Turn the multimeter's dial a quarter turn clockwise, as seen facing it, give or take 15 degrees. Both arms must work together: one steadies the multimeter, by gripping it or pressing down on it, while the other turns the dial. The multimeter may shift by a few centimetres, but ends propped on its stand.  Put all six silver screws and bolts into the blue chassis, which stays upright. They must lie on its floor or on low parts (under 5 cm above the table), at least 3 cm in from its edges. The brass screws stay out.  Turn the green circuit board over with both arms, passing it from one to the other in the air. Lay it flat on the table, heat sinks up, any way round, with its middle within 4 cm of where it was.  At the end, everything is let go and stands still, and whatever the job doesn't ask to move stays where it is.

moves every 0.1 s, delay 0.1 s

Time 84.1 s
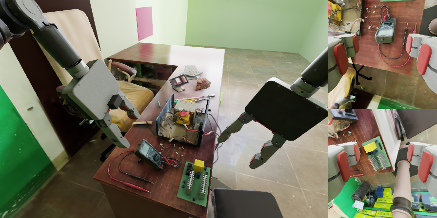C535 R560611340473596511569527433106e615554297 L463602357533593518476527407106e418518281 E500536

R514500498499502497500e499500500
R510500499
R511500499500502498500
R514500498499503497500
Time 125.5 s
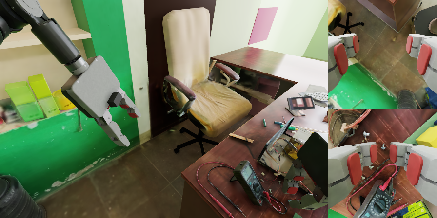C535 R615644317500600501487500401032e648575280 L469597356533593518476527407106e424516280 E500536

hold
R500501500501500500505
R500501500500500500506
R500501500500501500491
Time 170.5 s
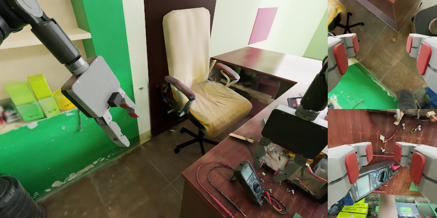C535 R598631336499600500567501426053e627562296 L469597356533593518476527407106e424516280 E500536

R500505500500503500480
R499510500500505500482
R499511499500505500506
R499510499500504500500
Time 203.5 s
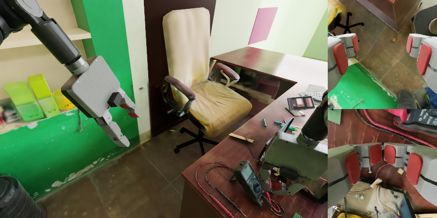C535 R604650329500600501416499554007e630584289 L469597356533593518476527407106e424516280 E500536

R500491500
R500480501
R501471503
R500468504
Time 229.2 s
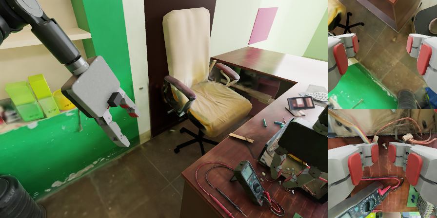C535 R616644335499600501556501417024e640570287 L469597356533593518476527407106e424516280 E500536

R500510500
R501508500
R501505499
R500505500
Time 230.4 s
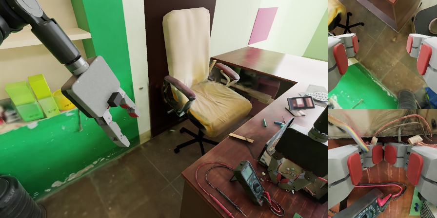C535 R616650335499600501556502417008e641573286 L469597356533593518476527407106e424516280 E500536

R500491500
R499480500
R498471499
R498468500
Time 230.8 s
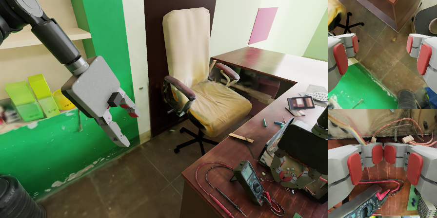C535 R616645334499600500556501417008e641570287 L469597356533593518476527407106e424516280 E500536

R499468501
R499481501502508499500
R499494501504516498500
R500498500504518498500
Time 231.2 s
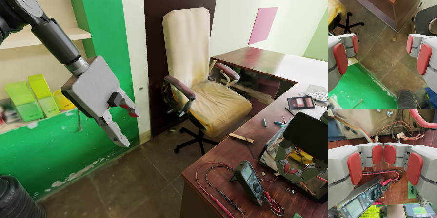C535 R615634334500600503548502412008e640565289 L469597356533593518476527407106e424516280 E500536

R499499499505518499500
R499499499505518499500e498511500
R499499499504517498500e495510502
R499499499504517498500
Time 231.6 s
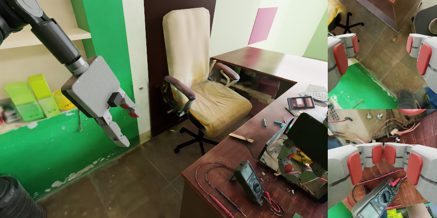C535 R616633333504600509521507402008e640568288 L469597356533593518476527407106e424516280 E500536

R499498500504517499500
R499499499504518499500
R499499499504518498500
R499499499504517498500
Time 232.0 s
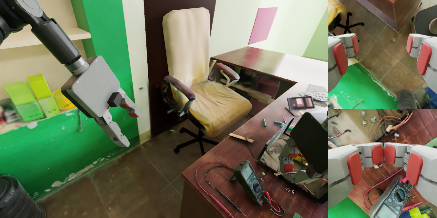C535 R615633333509599513493514401008e638570289 L469597356533593518476527407106e424516280 E500536

R499499499504517499500
R499501499504517499500
R499502499504517498500
R499502499502510499500
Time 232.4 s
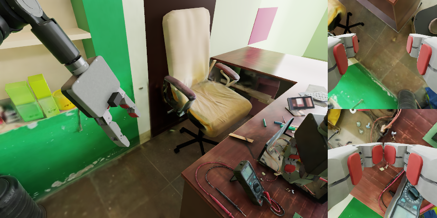C535 R615632333515598516466520408008e635572291 L469597356533593518476527407106e424516280 E500536

R498499500502510499500
R499495500504517498500
R499497500502509499500
hold
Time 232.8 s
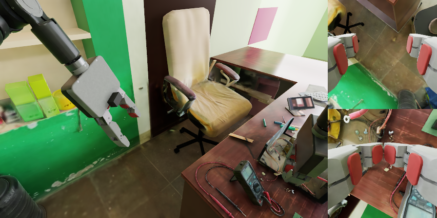C535 R615632332520597516450524417008e631573293 L469597356533593518476527407106e424516280 E500536

hold
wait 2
R504501504
R508502508
R509502510
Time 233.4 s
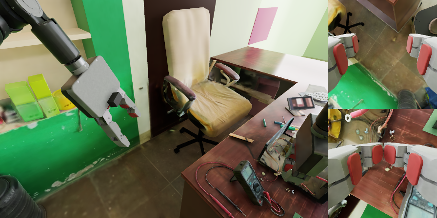C535 R616632333520597516451524416008e631572293 L469597356533593518476527407106e424516280 E500536

R510503510
R510503509
R510502509
R510502509
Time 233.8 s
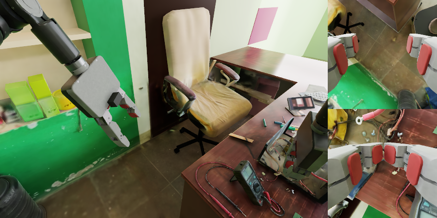C535 R620633338521597516451524416008e633572292 L469597356533593518476527407106e424516280 E500536

R509502509
R508504509
R508505510
R508504510
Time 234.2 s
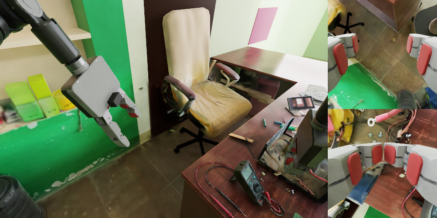C535 R623634342521597516451524416008e635571291 L469597356533593518476527407106e424516280 E500536

R508504510
R508504511
R508504510
R507505510
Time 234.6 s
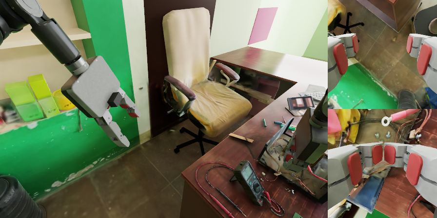C535 R627636347520597516450524417008e635570291 L469597356533593518476527407106e424516280 E500536

R505503507
R504506505
R504511505
R504512505
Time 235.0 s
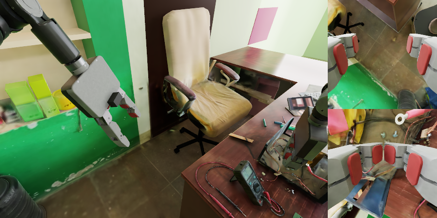C535 R629638350520597516450524417008e636570291 L469597356533593518476527407106e424516280 E500536

R504512505
R503508502
R501504500500500500513
R500503500500500500513
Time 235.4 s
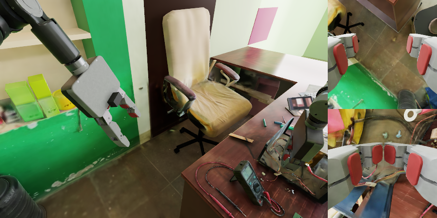C535 R630642352520597516450524417012e636571290 L469597356533593518476527407106e424516280 E500536

R500501500500500500508
R500499500500500500509
R500497500
R500495500
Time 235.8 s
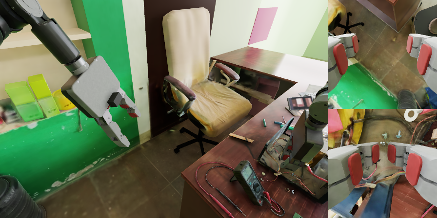C535 R630642352520597516450524417024e636571290 L469597356533593518476527407106e424516280 E500536

R494484493
R488475487
R488483489
R490493491
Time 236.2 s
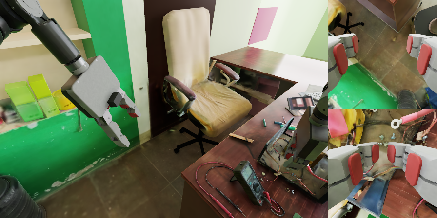C535 R628635348521596516450525417023e635569291 L469597356533593518476527407106e424516280 E500536

R490497491
R490497491e494507502
R493498494e494507502
R492498494
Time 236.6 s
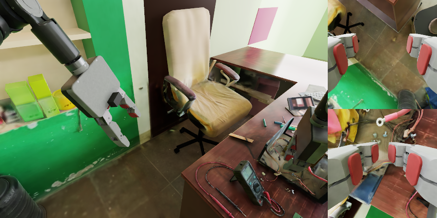C535 R624633344521596516450525417025e633570292 L469597356533593518476527407106e424516280 E500536

R491497491
R491497491
R491497491
R493498494
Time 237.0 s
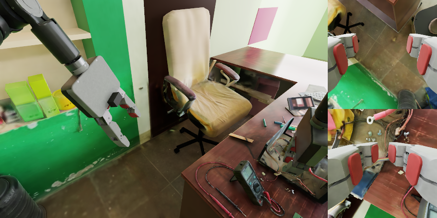C535 R621632341521596516450525417026e632571293 L469597356533593518476527407106e424516280 E500536

R492499497498498503527
R489500497496496505528
R490500497496496504507
R492500498497496503500
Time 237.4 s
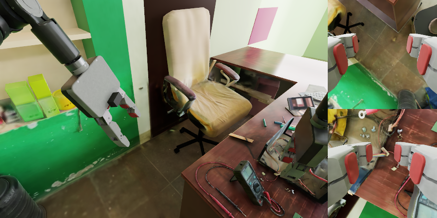C535 R617631338516598513452519414051e631571293 L469597356533593518476527407106e424516280 E500536

R493500498498497503500
R492501498498498503505
R492502498
R494501498499498501500
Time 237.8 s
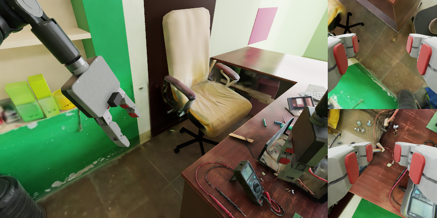C535 R614632337512599510455514412052e630570293 L469597356533593518476527407106e424516280 E500536

R495501498498498502500
R494501499
R495501499499499501500
R496501499
